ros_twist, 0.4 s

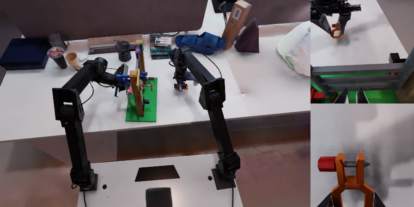R 461 -160 35, 0 -5 -100, -99 15 -1, 39. L 411 87 137, -9 -90 -43, -99 10 0, 9. Camera -145 8 863, 52 -3 -85, -8 -100 -2

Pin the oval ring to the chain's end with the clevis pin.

right_twist: {linear: {x: 0.000, y: 0.001, z: 0.018}, angular: {x: 0.00, y: 0.00, z: 0.00}}
right_gripper: {position: 0.000}
left_twist: {linear: {x: 0.000, y: 0.000, z: 0.000}, angular: {x: 0.00, y: 0.00, z: 0.00}}
left_gripper: {position: 0.008}
